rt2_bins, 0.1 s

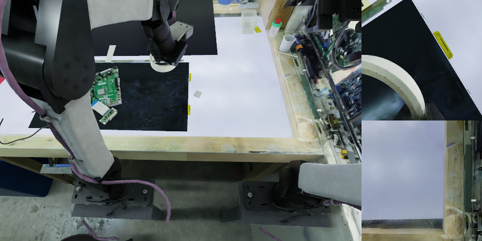R 275 -261 300, 47 1 -88, 1 -100 0, 90. L 387 75 102, 28 -18 -94, -53 -85 1, 9. Camera -77 18 549, 49 5 -87, 4 -100 -4

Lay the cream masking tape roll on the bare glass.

0 128 128 128 128 128 128 0 127 117 128 128 128 122 255
